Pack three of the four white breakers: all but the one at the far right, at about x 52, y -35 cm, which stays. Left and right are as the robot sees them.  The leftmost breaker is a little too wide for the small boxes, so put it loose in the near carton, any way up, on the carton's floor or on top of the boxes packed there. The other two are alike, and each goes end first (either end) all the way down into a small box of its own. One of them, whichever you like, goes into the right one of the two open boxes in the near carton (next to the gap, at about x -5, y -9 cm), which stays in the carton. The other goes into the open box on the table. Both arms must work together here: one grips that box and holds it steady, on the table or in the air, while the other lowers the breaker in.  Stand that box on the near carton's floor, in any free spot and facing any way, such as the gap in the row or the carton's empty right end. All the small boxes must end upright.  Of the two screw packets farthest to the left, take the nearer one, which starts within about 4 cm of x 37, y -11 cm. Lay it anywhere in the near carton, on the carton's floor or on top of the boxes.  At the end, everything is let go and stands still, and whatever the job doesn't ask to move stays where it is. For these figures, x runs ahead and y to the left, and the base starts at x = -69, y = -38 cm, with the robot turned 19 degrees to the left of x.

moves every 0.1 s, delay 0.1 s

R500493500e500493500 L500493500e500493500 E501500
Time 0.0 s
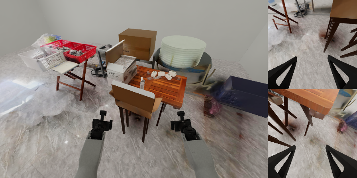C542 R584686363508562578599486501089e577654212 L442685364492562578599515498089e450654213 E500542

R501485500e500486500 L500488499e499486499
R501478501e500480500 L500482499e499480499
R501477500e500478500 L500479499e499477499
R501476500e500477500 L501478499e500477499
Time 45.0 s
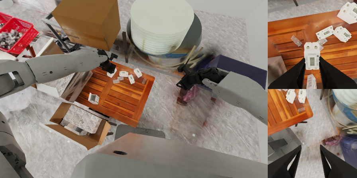C569 R574666323473592529573500568055e658595226 L459685354509599512586498449035e383584279 E509569

R378534519500518499500e424559571 L464468461500504501500
R377537516500518499500e415561566 L460469456501505501500
R373538515499518500500e407561562 L456471449500505500500e462465447
R369539515499519500500e398560560 L452472443500505501500e463462440
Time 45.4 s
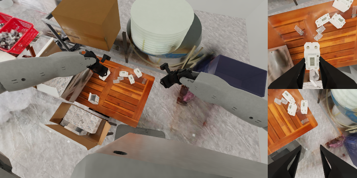C569 R548673329477591535582499557055e643607242 L447672339511599513583498444035e370572264 E509569

R371540515499519500500e394555557 L449477438500506501500e466461435
R372543515499518500500e390551553 L448481434500506501500e469459431
R380546515499517500500e392544549 L445491428499506501500e473458429
R387547515499516500500e395539544 L443498424499507501500e478455430
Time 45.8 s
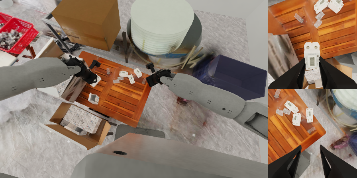C569 R530679334480590538588499548055e629616251 L435667324511599512579499439035e361563249 E509569

R400547515499514500500e403531538 L441507423500507501500e483453434
R414547516500511500500e413525532 L440515420499507502500e488452441
R432543515500508500500e429518526 L441524419498507502500e492455451
R450538513500506500500e445512519 L443529421498507501500e496458462
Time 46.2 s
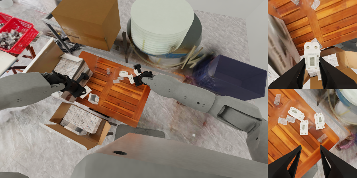C569 R508692339484590539593500538055e608623260 L418670302512599512574499432035e356550231 E509569

R468528510500503500500e463506513 L448532427498507501500e498466474
R485515508 L452534433498506501500e500474484
R499504507 L460535443498505501500e500484494
R505503508 L467535453498504501500
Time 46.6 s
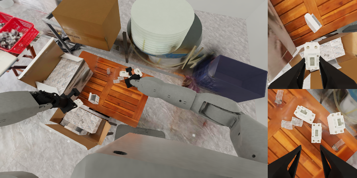C569 R497700339484591538593501536055e597626264 L405678285513598512569499428035e355542224 E509569

R503502504 L477533467498502501500
R501502501 L486529481499501501500
L497524497
Re501496506 L502521501
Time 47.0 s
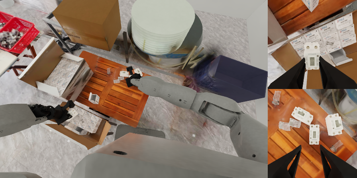C569 R499700341485591539593500536055e597625265 L396691273512599509567499426035e355542225 E509569

Re502495507 L501518500e501513512
R502499503 L499515499e501510511
R501500503 L498513495
R501500502 L498512492
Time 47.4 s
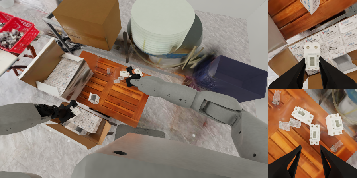C569 R498700341485591540593500536055e597624266 L397695275513599511566499425035e355546228 E509569

R501501501 L499507494499500501521
R501501501 L500503499500500500521
L501502500500500500515
hold
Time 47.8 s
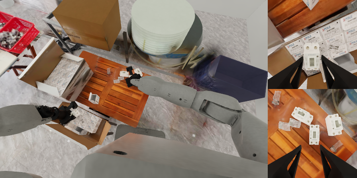C569 R499700341485591540593500536055e597624266 L396697273512599510567499425053e355547229 E509569

R501501501
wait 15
R501502502 L500499500
R501503503 L500497500
R501505505 L500490500
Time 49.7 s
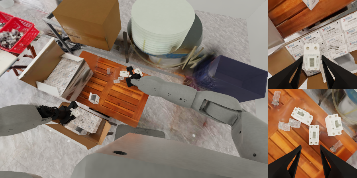C569 R499700342485591539593500535055e597624266 L397697273513599510567499425054e355546228 E509569

R500506507 L500485499
R499510509 L501477502499499500500
R498511510 L503474505
R496512510500500500500 L513471509498499497500
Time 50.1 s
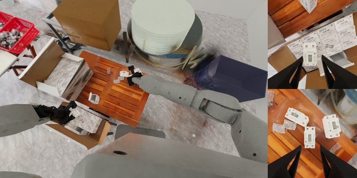C569 R501703345485591539594500534055e596623267 L398691273513599509567498426054e355543227 E509569

R495514509 L521470512497498495500
R496514508 L531470517496497493500
R495512506 L537471520495497492500
R495509504500500499494 L547475524493496490500
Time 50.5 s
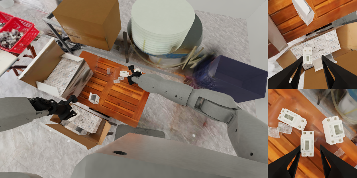C569 R501708349485591539594500534055e593623268 L407679277520598504569489428054e355539226 E509569

R495508503500500499494 L553478528493495489500
R494505501500499500489 L562481531493495488500
R495503499500499500489 L567482531492496486500
R497501499501500500489 L567482530491496486500
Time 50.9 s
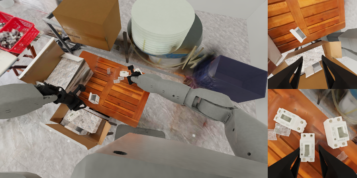C569 R500710350486591539594500534043e590624269 L427670287533594496572472436054e356545230 E509569

R498500500501500500489 L566482531491495486500
R498501499500499500489 L563483532492495487500
R498501498500499500489 L562484532493496488500
R498501499500500499489 L557488527494496489500
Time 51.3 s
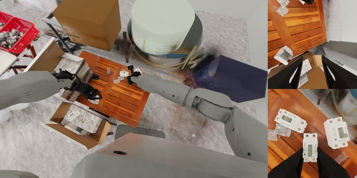C569 R500710350486591539594500534031e590624269 L455661300553584486568449448054e359560242 E509569

R498501499500500499494 L554492522494497490500
R498501498500499500494 L546499515494498492500e515537521
R498501498500499500494 L541503511496498493500e515535518
R498501498500499500505 L535510502496498495500
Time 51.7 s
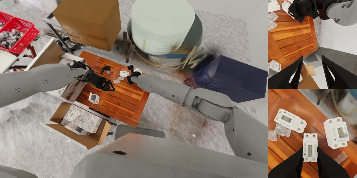C569 R500710350486591539594500534031e590624269 L471657308562577485564439453054e363571250 E509569

R497501499 L527517493495499497500
R497501499 L519514494498500498500
R497501499 L512512496
R498501499 L507511495
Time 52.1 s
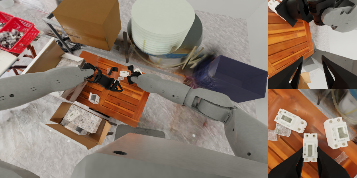C569 R500710350486591539594500534031e590624269 L482661307565574482562434457054e367580254 E509569

R498501499 L504510496
R498501499 L501507498e501498505
R498501499 L501504499e500497505
R499501499 L500499503
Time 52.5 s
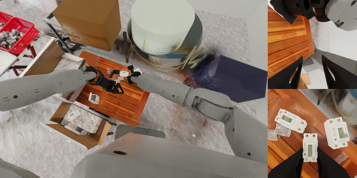C569 R500710350486591539594500534031e590624269 L482666302564574480563434458054e368581255 E509569

L501495509
L500499504
hold
hold
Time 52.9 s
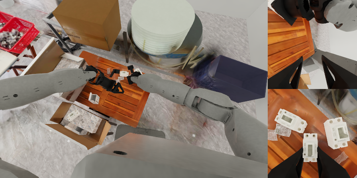C569 R500710350486591539594500534031e590624269 L483664305564574482563435457054e368580256 E509569

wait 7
R499499499
R500497499
R500491500
R499485500
R499479496502499502500
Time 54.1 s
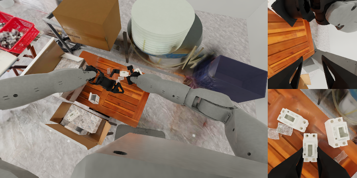C569 R499709349486591539594500535031e591624269 L483664305565574482562435457054e368580256 E509569

R500475494505498504500
R499474483508494506500
R500474475510492508500
R498474463513489511500
